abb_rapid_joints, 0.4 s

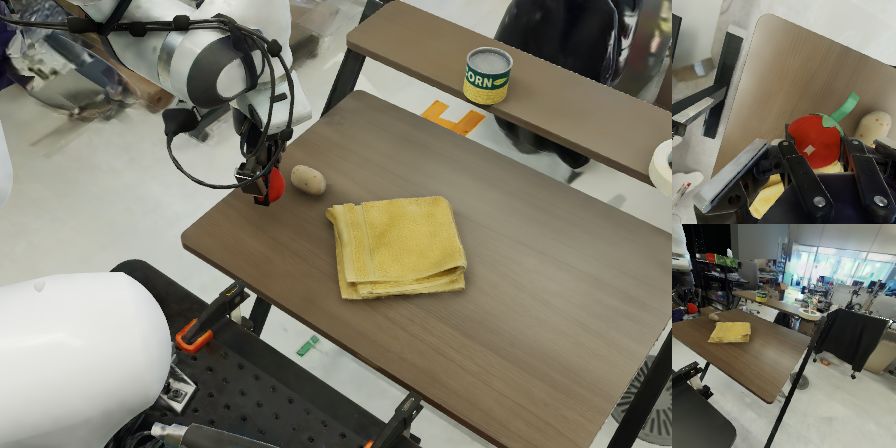R joints 59 40 -31 -119 38 149 66, 514 251 86, 0 1 -100, 91 42 1, 40. Camera -90 -388 943, 52 44 -73, 65 -76 0
MoveAbsJ [58.9,40.2,-31.0,-118.8,38.0,149.3,66.0], vmax, fine, tool0;
g_MoveTo 39.7;

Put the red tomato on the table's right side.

MoveAbsJ [59.4,40.4,-31.8,-118.4,36.9,148.2,67.7], vmax, fine, tool0;
g_MoveTo 0.0;
